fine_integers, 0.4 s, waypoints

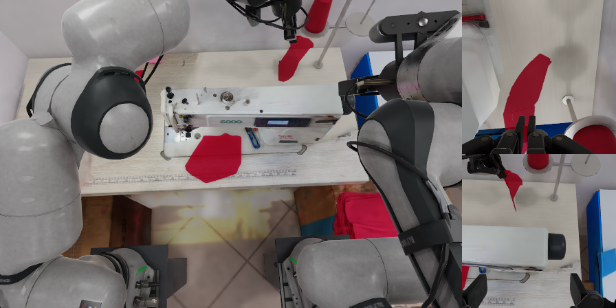R 353 -333 399, 48 -2 -88, 3 -100 4, 89. L 615 -246 257, -1 -33 -94, 99 -11 2, 9. Camera 47 -31 896, 33 -3 -94, -6 -100 1
35325,-33328,39898,30156,531,7676,8899,61480,-24562,25736,21450,19208,-3447,867

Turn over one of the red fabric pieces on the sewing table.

35324,-33329,39900,30155,533,7675,8902,61421,-24580,25720,21430,19187,-3507,27
